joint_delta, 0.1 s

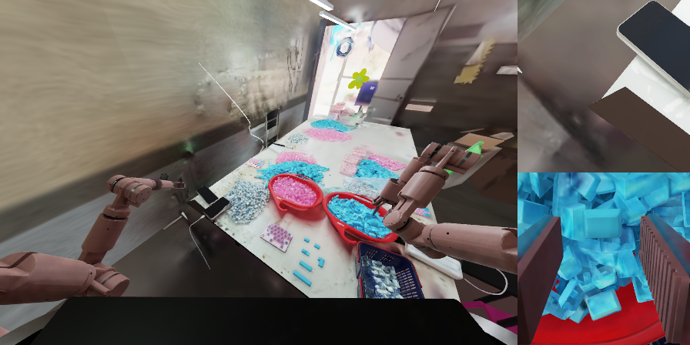R joints -54 79 148 -95 -23 128 -19, 474 -552 144, -1 -1 -100, -57 -82 1, 35. L joints -104 -88 96 -120 6 87 -23, 628 446 180, 73 2 -69, 2 -100 0, 81. Torso joints 108. Base. Camera 57 2 704, 80 1 -61, 1 -100 0

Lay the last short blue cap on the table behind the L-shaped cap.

R496504501498503497500502 B500500500
